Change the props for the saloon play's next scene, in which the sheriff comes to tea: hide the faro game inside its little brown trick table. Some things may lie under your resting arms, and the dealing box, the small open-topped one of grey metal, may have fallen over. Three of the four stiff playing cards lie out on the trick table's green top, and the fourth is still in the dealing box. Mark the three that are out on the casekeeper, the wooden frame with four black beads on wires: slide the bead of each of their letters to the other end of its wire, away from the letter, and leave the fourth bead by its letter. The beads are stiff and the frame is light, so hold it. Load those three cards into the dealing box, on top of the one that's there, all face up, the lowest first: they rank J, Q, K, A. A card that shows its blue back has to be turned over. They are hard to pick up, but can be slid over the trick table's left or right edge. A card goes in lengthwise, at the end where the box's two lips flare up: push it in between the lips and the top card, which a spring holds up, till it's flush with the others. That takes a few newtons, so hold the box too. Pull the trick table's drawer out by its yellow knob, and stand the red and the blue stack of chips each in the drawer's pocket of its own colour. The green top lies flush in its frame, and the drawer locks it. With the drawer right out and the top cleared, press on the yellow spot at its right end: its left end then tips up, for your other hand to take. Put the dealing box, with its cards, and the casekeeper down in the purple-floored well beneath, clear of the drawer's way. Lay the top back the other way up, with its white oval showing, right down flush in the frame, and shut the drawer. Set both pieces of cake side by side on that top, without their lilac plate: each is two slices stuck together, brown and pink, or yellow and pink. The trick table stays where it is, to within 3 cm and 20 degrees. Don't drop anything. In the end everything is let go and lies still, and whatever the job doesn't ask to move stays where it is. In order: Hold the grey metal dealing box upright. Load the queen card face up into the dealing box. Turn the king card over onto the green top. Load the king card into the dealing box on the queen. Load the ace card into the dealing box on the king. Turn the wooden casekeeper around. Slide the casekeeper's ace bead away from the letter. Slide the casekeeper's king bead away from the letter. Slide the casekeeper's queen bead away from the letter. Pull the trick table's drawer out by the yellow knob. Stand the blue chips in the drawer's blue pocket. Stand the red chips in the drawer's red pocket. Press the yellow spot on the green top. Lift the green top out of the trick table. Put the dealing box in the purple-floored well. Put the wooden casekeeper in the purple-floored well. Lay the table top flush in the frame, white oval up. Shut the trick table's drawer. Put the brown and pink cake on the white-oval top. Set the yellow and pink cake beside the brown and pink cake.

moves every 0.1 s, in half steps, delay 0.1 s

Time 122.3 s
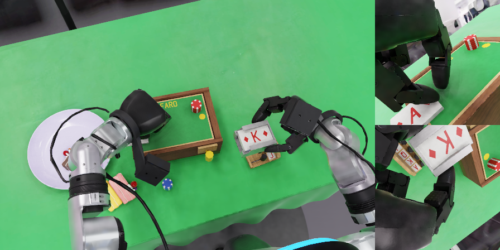C567 R544654308433571480470498595053e588640256 L484663316491597521416504445007e470629256

L497458503497488482505
L491474502491480474505
L489484501489472467507
L487492500487470467507
L489492501489470466509
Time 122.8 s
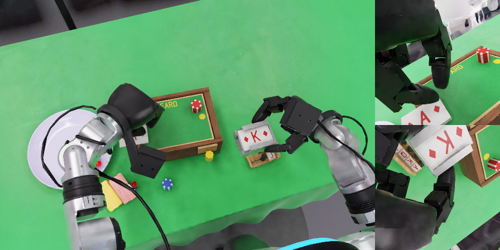C567 R544654308433571480470498595053e588640256 L482658316502599515426511434008e469630255

L489490503489470466509
L489490501489470467511
L487490500489470467510
L487490500489470467511
L487488502489472467510
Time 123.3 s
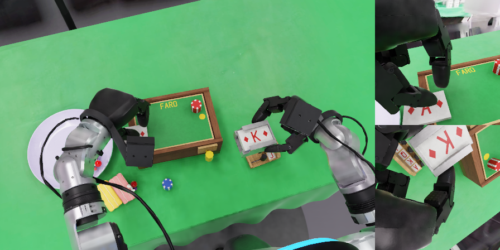C567 R544654308433571480470498595053e588640256 L478658315523597507448518417014e470633253

L489490503489472467512
L487492502489472467511
L487496500489470467514
L487496500488470469513
L489498501488470469517
